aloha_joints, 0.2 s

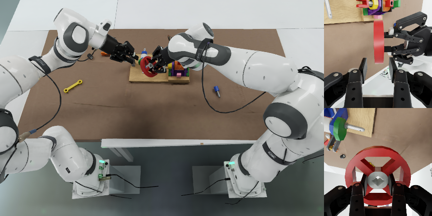R joints 52 0 -11 -121 55 142 81, 433 77 225, 4 71 -71, -98 -12 -18, 38. L joints -59 -26 33 -133 -35 122 -1, 427 152 287, -4 -70 -71, -6 -71 71, 39. Camera -179 1 1049, 42 2 -91, 0 -100 -2
[-1.023, -0.446, 0.569, -2.315, -0.605, 2.128, -0.012, 0.44, 0.900, -0.006, -0.185, -2.117, 0.963, 2.481, 1.412, 0.44]

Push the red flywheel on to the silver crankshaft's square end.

[-1.023, -0.446, 0.569, -2.315, -0.605, 2.128, -0.012, 0.43, 0.906, 0.002, -0.192, -2.109, 0.968, 2.486, 1.406, 0.00]
